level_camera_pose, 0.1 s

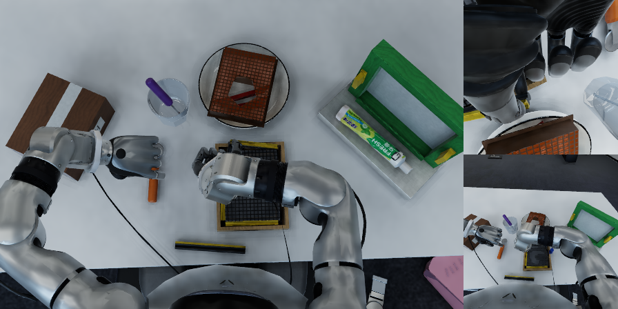R 4 893 252, 45 33 83, 39 -91 15, 13, tips 8 -79 134, 6 -106 134, 13 -74 87, 27 -78 83, 40 -81 75. L -159 888 199, -1 100 0, 100 1 -2, 30, tips -5 74 134, -6 117 133, 5 79 82, 19 82 79, 34 82 75. Camera 947, 0 97 25, 100 0 0
R501723313545533583539409515013t500500500i500500500m500500500r500500500l500500500 L460722300499600500600501498030t500500500i500500500m500500500r500500500l500500500

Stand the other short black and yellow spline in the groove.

R501724313545534583539409516000 L460722300499600500600501498034t500501500
